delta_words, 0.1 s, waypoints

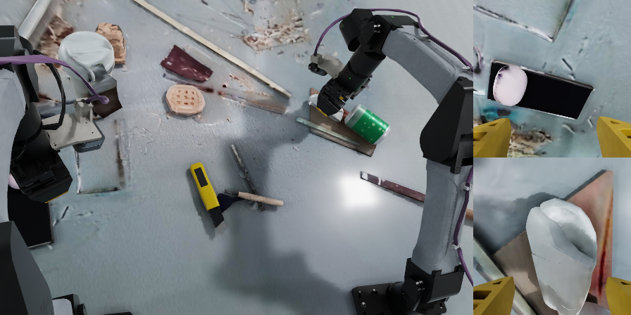R 395 653 544, -1 100 2, 68 -1 73, 63. L -182 564 247, 1 100 -1, 61 -1 -79, 60. Camera 697, 20 86 47, 97 -23 0

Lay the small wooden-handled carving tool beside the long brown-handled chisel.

R left 4 up 40 near 8 tipnear 2 open 1 L right 0 tipaway 0 open 1
